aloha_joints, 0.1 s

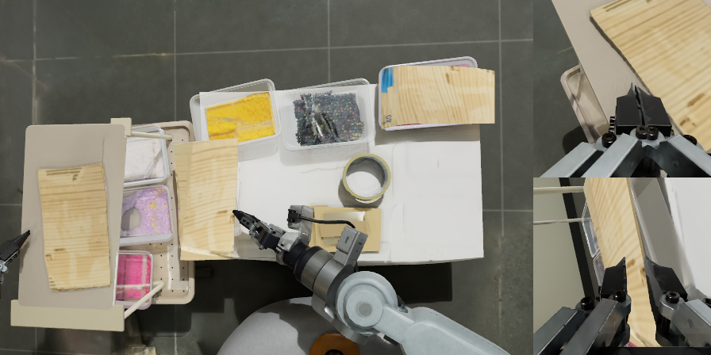R joints -41 64 -37 98 115 1 18, 381 181 70, 44 78 -45, -22 -39 -89, 14. L joints -34 26 83 -98 -57 8 44, 355 517 228, 64 -37 -67, -50 -87 0, 0. Camera 440 4 910, 1 15 -99, -1 -99 -15
[-0.602, 0.459, 1.453, -1.702, -0.994, 0.148, 0.769, 0.00, -0.719, 1.124, -0.638, 1.706, 2.006, 0.024, 0.320, 0.16]

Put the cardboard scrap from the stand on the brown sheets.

[-0.602, 0.459, 1.453, -1.702, -0.994, 0.148, 0.769, 0.00, -0.727, 1.106, -0.635, 1.722, 2.009, 0.023, 0.316, 0.17]
